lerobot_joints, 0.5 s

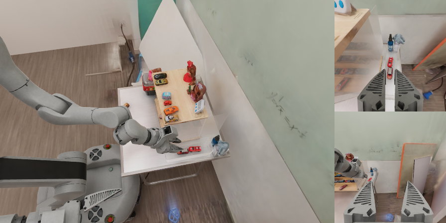R joints -127 4 9 -162 5 -17 5, 338 -274 313, 93 -4 -37, -3 -100 1, 119. L joints 35 -16 22 -88 -32 60 53, 609 -29 124, 62 2 -79, 2 -100 -1, 32. Camera 482 -331 963, 11 52 -85, 98 -21 0
{"right_j1.pos": -127.4, "right_j2.pos": 4.1, "right_j3.pos": 8.7, "right_j4.pos": -162.4, "right_j5.pos": 5.1, "right_j6.pos": -16.7, "right_j7.pos": 5.1, "right_grip.pos": 99, "left_j1.pos": 35.2, "left_j2.pos": -16.0, "left_j3.pos": 22.3, "left_j4.pos": -87.7, "left_j5.pos": -32.3, "left_j6.pos": 60.2, "left_j7.pos": 53.5, "left_grip.pos": 27}

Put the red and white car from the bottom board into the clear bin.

{"right_j1.pos": -127.4, "right_j2.pos": 4.1, "right_j3.pos": 8.7, "right_j4.pos": -162.4, "right_j5.pos": 5.1, "right_j6.pos": -16.7, "right_j7.pos": 5.1, "right_grip.pos": 99, "left_j1.pos": 47.6, "left_j2.pos": -9.4, "left_j3.pos": 29.7, "left_j4.pos": -101.8, "left_j5.pos": -29.4, "left_j6.pos": 54.7, "left_j7.pos": 52.1, "left_grip.pos": 27}
